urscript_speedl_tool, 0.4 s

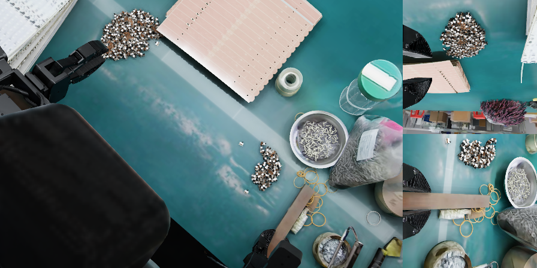R 167 1132 -44, 35 79 50, 82 0 -57, 26. L -217 1013 346, 61 50 61, 35 -87 35, 30. Camera 1158, 0 99 17, 100 0 0

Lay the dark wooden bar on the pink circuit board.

speedl(in_tool([0.061, -0.013, -0.057, 0.01, 0.01, 0.00]), a=5) # right
rq_move(255) # right
speedl(in_tool([0.000, 0.000, 0.000, 0.00, 0.00, 0.00]), a=5) # left
rq_move(183) # left
